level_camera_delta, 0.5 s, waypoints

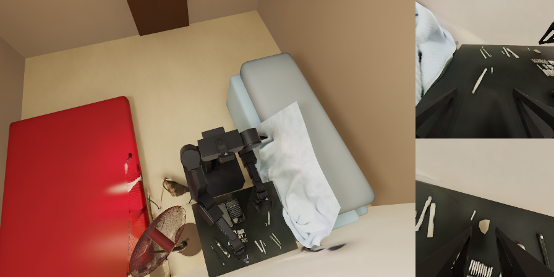R 236 1541 -222, 31 82 -48, -86 2 -51, 42. L 424 1538 73, 27 37 -89, -96 1 -28, 99. Camera 1591, 0 92 38, 100 0 0

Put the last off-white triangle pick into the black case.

R501547499503501502499
